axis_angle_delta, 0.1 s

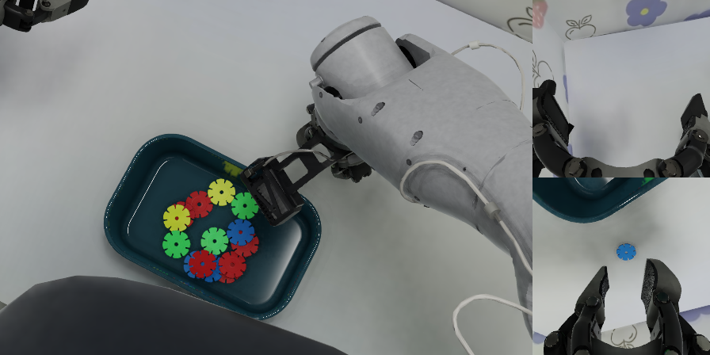R 410 -6 94, -9 5 -100, 58 81 -1, 37. L 460 349 243, 79 -20 -58, -26 -96 -3, 121. Camera 193 -10 1037, 17 7 -98, 37 -93 0

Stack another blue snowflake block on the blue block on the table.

right position: -5.5 3.5 1.8; rotation: -0.32 0.09 0.94 9.6; gripper: 3.7
